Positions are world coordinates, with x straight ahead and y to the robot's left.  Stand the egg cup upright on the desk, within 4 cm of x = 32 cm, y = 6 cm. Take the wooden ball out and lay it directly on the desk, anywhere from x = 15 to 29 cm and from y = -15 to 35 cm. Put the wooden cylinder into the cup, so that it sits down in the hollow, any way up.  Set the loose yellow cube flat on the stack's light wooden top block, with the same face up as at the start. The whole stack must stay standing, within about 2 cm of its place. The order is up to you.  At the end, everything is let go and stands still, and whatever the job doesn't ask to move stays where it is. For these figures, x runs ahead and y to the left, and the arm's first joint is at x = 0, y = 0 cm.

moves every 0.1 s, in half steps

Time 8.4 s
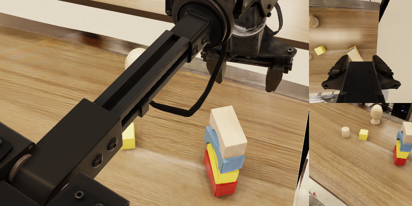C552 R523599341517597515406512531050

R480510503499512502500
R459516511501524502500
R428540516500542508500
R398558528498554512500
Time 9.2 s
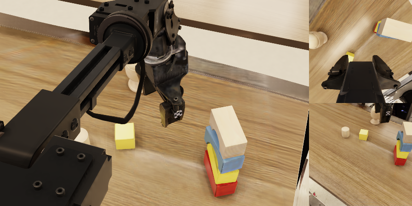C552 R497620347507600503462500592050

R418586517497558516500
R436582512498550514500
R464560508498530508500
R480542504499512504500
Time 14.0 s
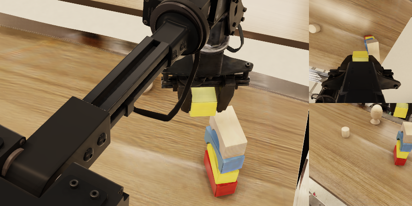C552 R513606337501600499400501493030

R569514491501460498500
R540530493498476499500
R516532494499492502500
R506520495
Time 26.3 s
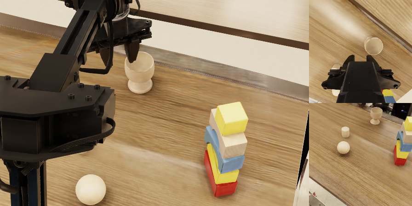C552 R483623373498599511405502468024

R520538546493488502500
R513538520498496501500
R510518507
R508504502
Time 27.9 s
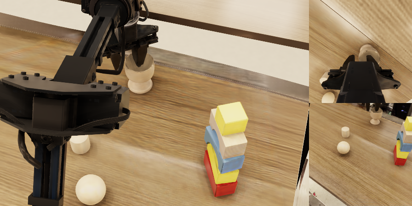C552 R485631377497600509406501465024

R499522496
R501516498
R499514496
R499512498498500501494
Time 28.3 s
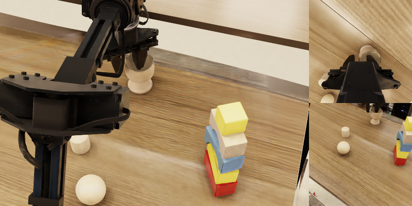C552 R485632377497600509406501465022

R499510498498500501494
R499508498498500499488
R501508496498500499490
R501506498498500499492
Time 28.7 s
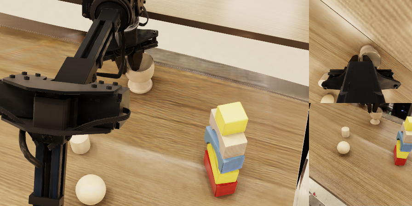C552 R485633377497600509406501465009

R501506498498500499495
R501504498498500499495
R501504498498500499495
R501502498500500500495
R499502498500500500504
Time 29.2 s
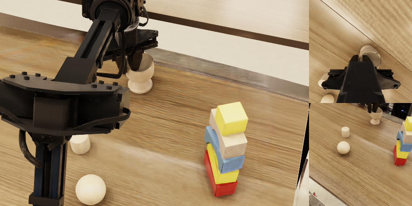C552 R485633377497600509406501465008

R501492504
R502482509
R497466489
R495454469
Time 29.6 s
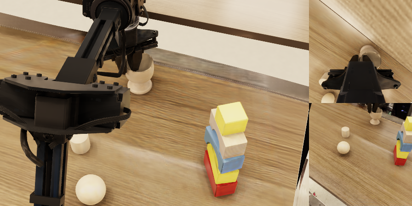C552 R485633375497600506406499465008

R491456431
R490462401506500500500
R486466387509500498500
R487474383508500500500
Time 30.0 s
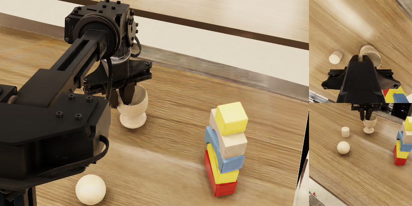C552 R482630354497600505407499464008

R489492409506500500500
R494504436506502500500
R496518465
R496524484499500502500
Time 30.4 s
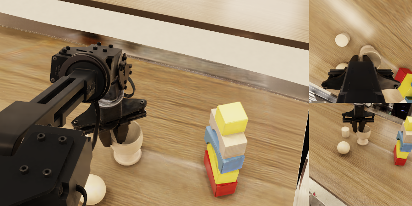C552 R481633342497600506407499464008

R498514499
R500508500
R499502502502500501516
R499500502502500501516
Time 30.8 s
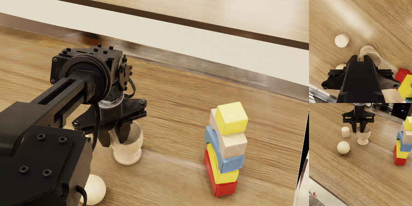C552 R481633342497600507407500464013

R500500500502502501510
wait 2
R499496502
R499496502
hold
R500482508502500501500
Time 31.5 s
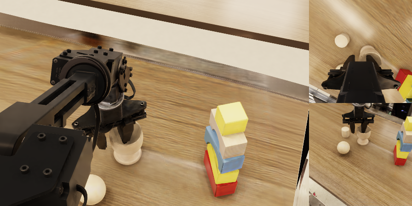C552 R481634342497600507407500464022

R500466513504498499500
R489458509501486496500
R479456508500474494500
R452482513495454494527
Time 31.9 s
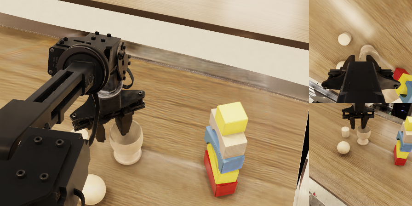C552 R480629343497600505410499456028

R430508517490438493527
R430528519490438493515
R439540517494444492500
R463542504493466494500
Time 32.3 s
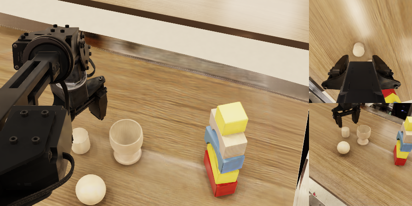C552 R469633346499600501433500426049

R482536497494484498500
R493522496496492499500
R497508497
hold
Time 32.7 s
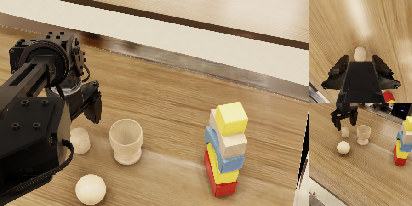C552 R468635346500600500436500423049

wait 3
R498512499
R498522501
R499524498
R499522498
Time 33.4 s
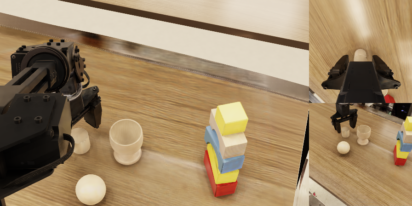C552 R468639346500600500436500423049

R498514499
R498508499
R499506498500498500494
R501504498500500500494
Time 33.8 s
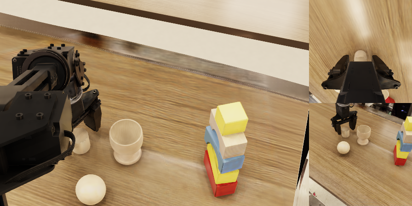C552 R468640346500600501437500422046

R498502499498500499488
R500500500500500500488
R500502500500500500488
R500500500500500500488
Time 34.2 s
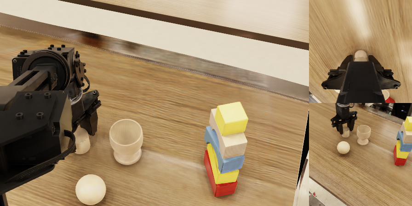C552 R468641346500600500437500422031

R499500502500500500488
R500500500500500500488
R500500500500500500494
R500500500500500500494
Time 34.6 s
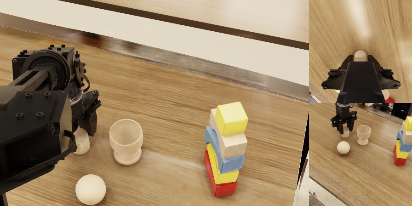C552 R468641346500600500437500422028

R500484508502500499494
R498470514504500499504
R507450506502508501500
R516436501502518501500
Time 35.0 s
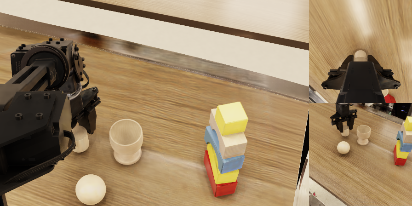C552 R468637346500600497435498424028

R533412495504524499500
R544388492504526499500
R569410493506532500500
R584442492506534500500
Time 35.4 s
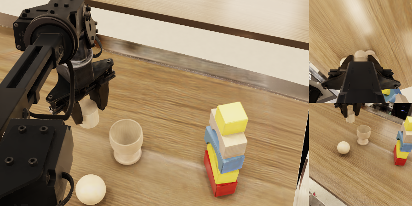C552 R475621345500600498424499435028

R579494486500532500500
R569530485498530499500
R543538490498520499500
R521532492498512501500
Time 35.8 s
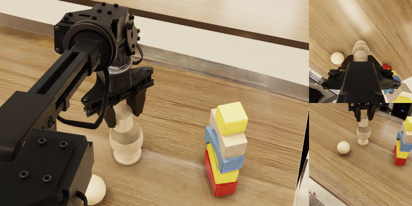C552 R485623344501600500415501447028

R509516497500506500500
R505506497
R504500499
R504500499
R507500498
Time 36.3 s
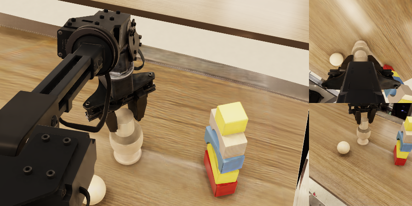C552 R486625344501600500415501448028

R505500497
hold
hold
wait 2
R500512500499502502500
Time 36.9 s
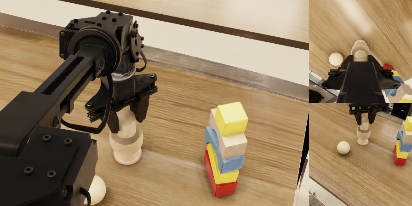C552 R486625343501600500414500449028

R498526501
R498528499
R497526497
R496516499
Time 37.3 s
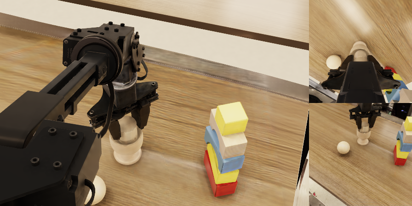C552 R486629343501600500414501449028

R496510499
R496508501499500502514
R496504501499500502514
R496504499499500502509
